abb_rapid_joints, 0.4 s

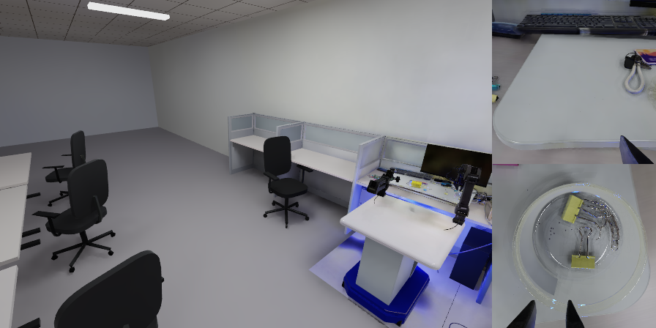R joints 20 104 93 -66 7 33, 380 -203 155, 23 -4 -97, -27 -96 -2, 21. L joints -2 2 1 -11 -5 -6, 241 319 137, 97 8 -24, 11 -99 9, 88. Camera -2413 -492 1150, 59 73 -35, 78 -63 0
T_ROB_R: MoveAbsJ [19.7,103.5,93.1,-65.9,7.4,32.8], vmax, fine, tool0;
T_ROB_R: g_MoveTo 21.2;
T_ROB_L: MoveAbsJ [-1.9,1.8,0.7,-10.9,-4.7,-6.4], vmax, fine, tool0;
T_ROB_L: g_MoveTo 87.8;

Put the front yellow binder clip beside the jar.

T_ROB_R: MoveAbsJ [18.7,102.6,92.4,-67.7,8.8,34.4], vmax, fine, tool0;
T_ROB_R: g_MoveTo 21.0;
